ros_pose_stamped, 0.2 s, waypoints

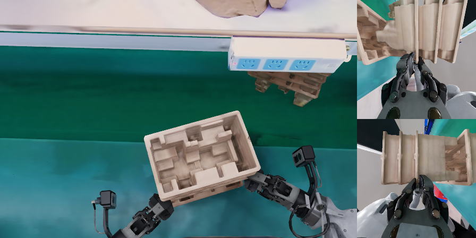R 343 -139 234, 47 88 0, 0 1 -100, 7. L 274 58 234, 72 -70 0, 0 0 100, 7. Camera 190 25 1034, 34 1 -94, 3 -100 0
right_pose: {position: {x: 0.3428, y: -0.1392, z: 0.2342}, orientation: {x: -0.684, y: 0.174, z: -0.171, w: 0.688}}
right_gripper: {position: 0.0070}
left_pose: {position: {x: 0.2739, y: 0.0578, z: 0.2343}, orientation: {x: 0.652, y: 0.275, z: 0.276, w: 0.651}}
left_gripper: {position: 0.0069}

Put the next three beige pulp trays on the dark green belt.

right_pose: {position: {x: 0.3424, y: -0.1401, z: 0.2363}, orientation: {x: -0.684, y: 0.174, z: -0.172, w: 0.687}}
right_gripper: {position: 0.0000}
left_pose: {position: {x: 0.2735, y: 0.0570, z: 0.2365}, orientation: {x: 0.652, y: 0.274, z: 0.276, w: 0.651}}
left_gripper: {position: 0.0000}
